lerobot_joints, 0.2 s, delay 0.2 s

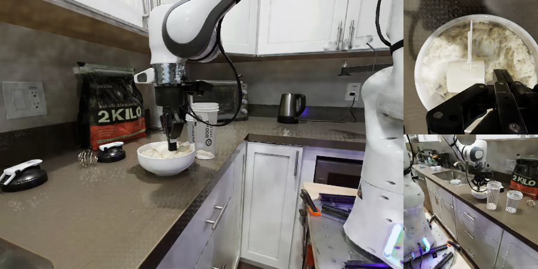R joints 4 1 1 -131 0 131 -42, 510 48 81, -2 -1 -100, -75 66 1, 3. Camera 228 535 245, 36 -90 -23, -93 -37 0
{"j1.pos": 4.0, "j2.pos": 0.8, "j3.pos": 1.4, "j4.pos": -130.9, "j5.pos": 0.2, "j6.pos": 131.4, "j7.pos": -42.3, "grip.pos": 3}

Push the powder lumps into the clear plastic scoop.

{"j1.pos": 1.4, "j2.pos": -0.2, "j3.pos": -0.5, "j4.pos": -129.0, "j5.pos": -1.5, "j6.pos": 128.4, "j7.pos": -45.4, "grip.pos": 31}
